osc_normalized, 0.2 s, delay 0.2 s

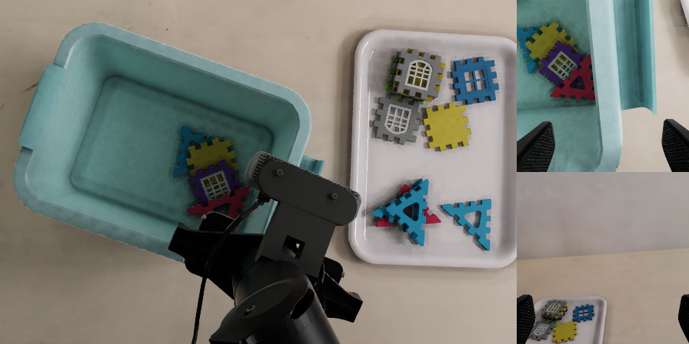R 188 -281 225, 99 11 -12, 9 -99 -12, 100. L 225 59 115, 20 1 -98, -35 -93 -8, 75. Camera 264 103 729, 5 -6 -100, 3 -100 7

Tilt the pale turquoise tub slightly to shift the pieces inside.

[0.000, 0.000, 0.000, 0.000, 0.000, 0.000, -1.00, 0.000, 0.000, 0.000, 0.000, 0.000, 0.000, 0.32]
